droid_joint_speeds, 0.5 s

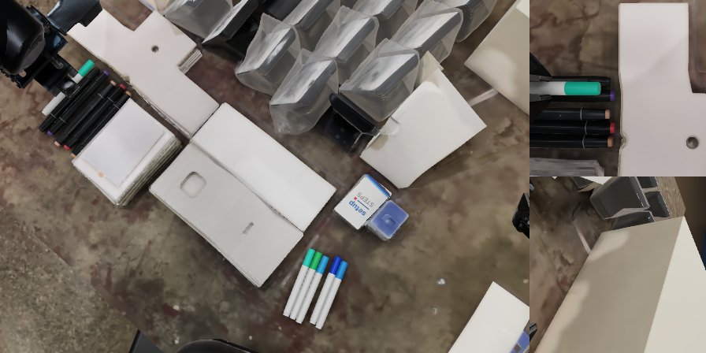R joints 11 -9 -15 -116 8 47 36, 457 -334 200, 78 20 -59, 25 -97 0, 107. L joints -55 56 -87 -65 65 56 -15, 387 475 77, 1 0 -100, -34 -94 0, 12. Camera 189 33 1093, 16 6 -99, 34 -94 0

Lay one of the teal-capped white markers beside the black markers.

[0.00, 0.00, 0.00, 0.00, 0.00, 0.00, 0.00, 0.00, 0.07, -0.33, -0.12, 0.70, -0.23, -0.33, -0.38, 1.00]
